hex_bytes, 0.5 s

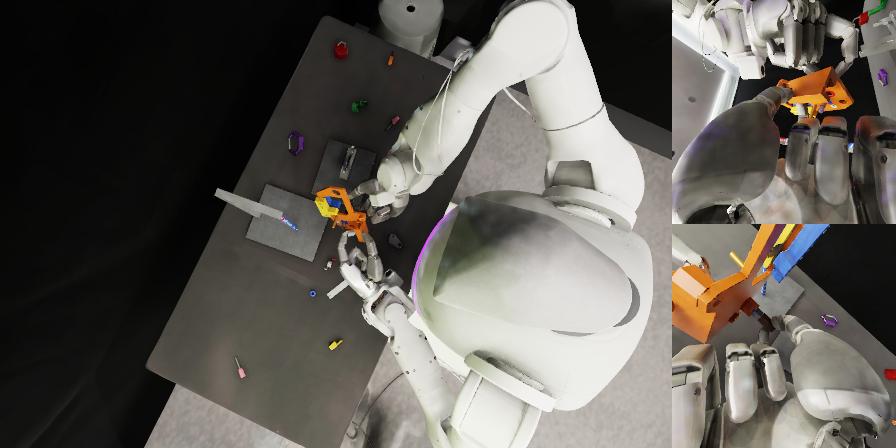R 40 941 138, -85 45 -28, -52 -71 47, 12, tips -48 -77 196, -46 -95 195, -29 -70 100, -9 -76 95, 8 -85 85. L 56 891 62, 12 -14 98, -93 34 16, 14, tips -43 86 191, -41 107 191, -23 78 97, -4 79 90, 17 85 83. Camera 1089, 0 100 9, 100 0 0

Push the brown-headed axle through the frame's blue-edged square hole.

81080A8117AD81D7A9FFF8008008008008008008008008008008008008008008007FD8047FD800800800FFF800800800800800800800800800800800800800800800
